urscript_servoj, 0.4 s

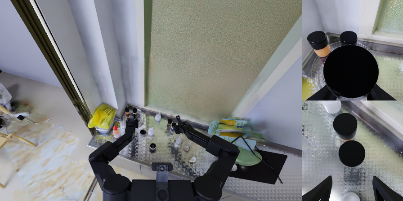R joints -61 41 83 -90 -74 -24 41, 541 -184 129, 52 24 -82, 42 -91 0, 56. L joints 44 -30 -62 80 56 38 -17, 617 189 136, 90 -7 -42, -8 -100 0, 37. Camera -110 68 1275, 64 -2 -77, 0 -100 3
servoj([-1.0608, 0.7184, 1.4497, -1.5637, -1.2847, -0.4179, 0.7220]) # right
rq_move(112) # right
servoj([0.7595, -0.5256, -1.0906, 1.4020, 0.9855, 0.6668, -0.3005]) # left
rq_move(160) # left

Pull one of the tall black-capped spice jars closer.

servoj([-1.0608, 0.7184, 1.4497, -1.5648, -1.2847, -0.4179, 0.7220]) # right
rq_move(108) # right
servoj([0.7778, -0.4792, -1.0559, 1.2103, 1.0121, 0.6089, -0.2237]) # left
rq_move(194) # left
